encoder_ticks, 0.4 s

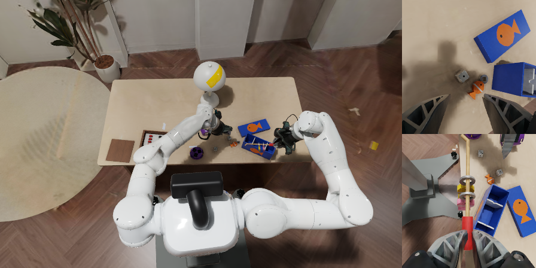R joints 48 7 -44 -104 15 15 85, 336 -366 234, 12 32 -94, 99 -11 9, 12. L joints 30 -89 -21 -57 -122 52 46, 477 -162 88, 7 -47 -88, -33 -84 43, 39. Camera -133 0 1251, 47 -3 -88, -6 -100 0
2600,2128,1551,861,2224,2213,3011,12,2386,1033,1809,1395,662,2639,2569,39

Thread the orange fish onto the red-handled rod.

2581,2127,1568,861,2226,2213,3007,0,2322,998,1969,1400,807,2642,2391,40
